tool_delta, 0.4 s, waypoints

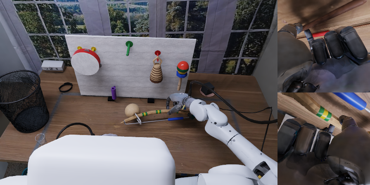R 153 864 721, -27 96 3, -5 1 -100, 15, tips -41 -156 224, -40 -180 224, -17 -149 123, 4 -150 118, 19 -160 112. L -78 926 523, 38 93 -1, -15 7 99, 6, tips -62 152 219, -63 167 220, -34 144 125, -13 145 122, 3 152 114. Camera 954, 0 71 71, 100 0 0

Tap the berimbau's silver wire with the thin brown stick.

R500500500500500500485t500500500i500500500 L359512443492487548494l500500500
